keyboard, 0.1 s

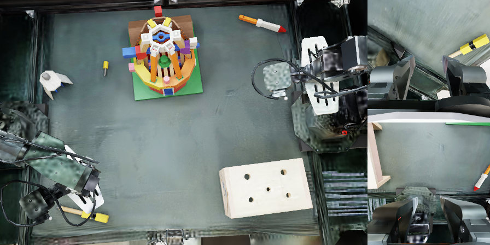R 268 633 229, -1 99 12, -12 -12 99, 37. L -255 740 34, -37 93 4, 53 25 -81, 41. Camera 901, 0 97 23, 100 0 0

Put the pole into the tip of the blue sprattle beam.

R> d3 r2 s3 k1 L> d2 f2 s4 e2
